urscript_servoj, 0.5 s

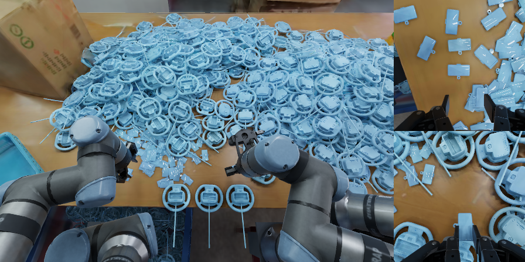R joints -24 -53 -150 -61 83 49, 250 -161 96, 17 5 -98, 28 -96 0, 23. L joints -76 -59 -148 -62 90 -62, 256 232 77, 0 0 -100, 97 -25 0, 57. Camera 60 -13 762, 46 0 -89, 0 -100 0
servoj([-0.4203, -0.9164, -2.6189, -1.0639, 1.4425, 0.8474]) # right
rq_move(187) # right
servoj([-1.3245, -1.0362, -2.5915, -1.0829, 1.5694, -1.0804]) # left
rq_move(88) # left

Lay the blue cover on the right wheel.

servoj([-0.1925, -0.9696, -2.5696, -1.2516, 1.3947, 1.8896]) # right
rq_move(255) # right
servoj([-1.1551, -1.1266, -2.7201, -0.8640, 1.5690, -0.8925]) # left
